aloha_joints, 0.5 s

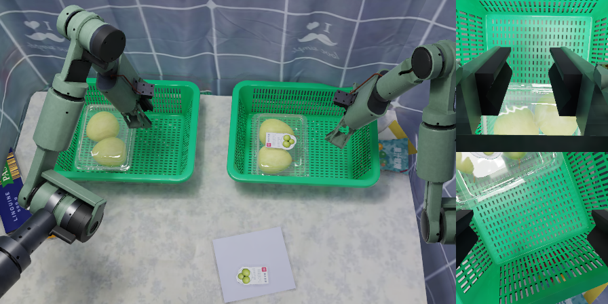R joints 149 -80 -79 -78 25 124 -50, 573 -260 158, 17 24 -95, 91 -40 6, 74. L joints 18 105 -93 -62 -14 121 54, 579 158 163, 4 -22 -98, -100 0 -4, 28. Camera 17 -39 1180, 42 1 -91, 3 -100 0
[0.315, 1.841, -1.618, -1.089, -0.246, 2.116, 0.949, 0.37, 2.592, -1.388, -1.378, -1.358, 0.444, 2.156, -0.873, 0.98]

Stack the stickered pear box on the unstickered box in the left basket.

[0.315, 1.841, -1.618, -1.089, -0.246, 2.116, 0.949, 0.39, 2.696, -1.579, -1.204, -1.080, 0.051, 2.074, -0.516, 0.99]
